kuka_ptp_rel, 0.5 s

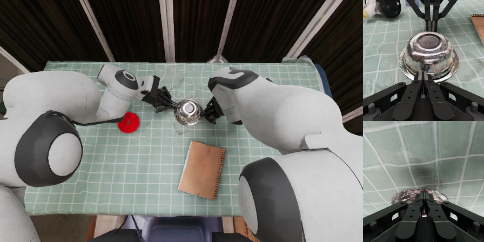R joints 15 33 -8 -118 67 141 4, 576 -109 28, 9 54 -84, -99 15 -1, 2. L joints 7 49 -15 -98 -55 127 91, 615 27 24, -9 -78 -61, -99 13 -2, 1. Camera 226 -18 826, 37 1 -93, 3 -100 0

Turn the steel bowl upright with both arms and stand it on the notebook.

R: PTP_REL {A1 -6.69, A2 2.22, A3 2.11, A4 1.18, A5 6.19, A6 -7.97, A7 -8.89}
R: GRIP(0.0)
L: PTP_REL {A1 0.75, A2 0.09, A3 0.46, A4 0.58, A5 0.69, A6 -1.19, A7 0.16}
L: GRIP(0.1)
